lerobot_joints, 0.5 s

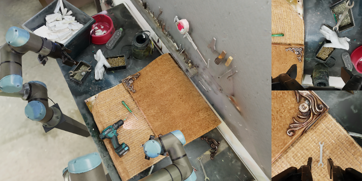R joints 77 -65 86 65 88 37, 478 -265 138, 5 2 -100, -75 -66 -5, 33. L joints 73 -126 112 -104 -83 -16, 376 360 422, 48 -2 -88, -1 100 -3, 88. Camera 392 -245 1210, 19 30 -93, 84 -55 0
{"right_j1.pos": 77.0, "right_j2.pos": -64.6, "right_j3.pos": 86.4, "right_j4.pos": 65.4, "right_j5.pos": 87.8, "right_j6.pos": 36.5, "right_grip.pos": 38, "left_j1.pos": 72.5, "left_j2.pos": -126.2, "left_j3.pos": 112.0, "left_j4.pos": -104.0, "left_j5.pos": -83.3, "left_j6.pos": -15.7, "left_grip.pos": 100}

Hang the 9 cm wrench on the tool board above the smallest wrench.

{"right_j1.pos": 77.9, "right_j2.pos": -62.7, "right_j3.pos": 87.0, "right_j4.pos": 65.5, "right_j5.pos": 89.7, "right_j6.pos": 37.8, "right_grip.pos": 38, "left_j1.pos": 72.5, "left_j2.pos": -126.2, "left_j3.pos": 112.0, "left_j4.pos": -104.0, "left_j5.pos": -83.3, "left_j6.pos": -15.7, "left_grip.pos": 100}
